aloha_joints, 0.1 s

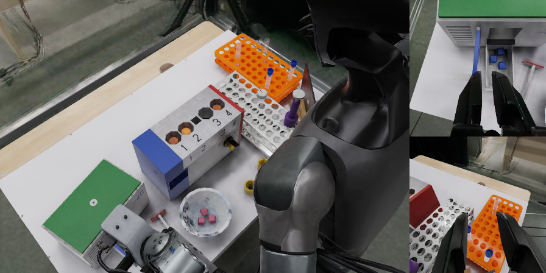R joints 17 -57 -29 -20 52 19 40, 259 -250 243, 79 49 -38, 52 -86 -2, 30. L joints 30 42 37 -34 -68 56 17, 156 321 113, 56 18 -81, 26 -97 -3, 11. Camera -75 345 773, 41 -36 -84, -66 -75 0
[0.523, 0.738, 0.643, -0.592, -1.184, 0.979, 0.296, 0.14, 0.298, -0.996, -0.513, -0.342, 0.915, 0.332, 0.693, 0.36]

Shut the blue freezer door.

[0.470, 0.760, 0.665, -0.490, -1.191, 0.971, 0.282, 0.00, 0.298, -0.996, -0.513, -0.342, 0.915, 0.332, 0.693, 0.36]
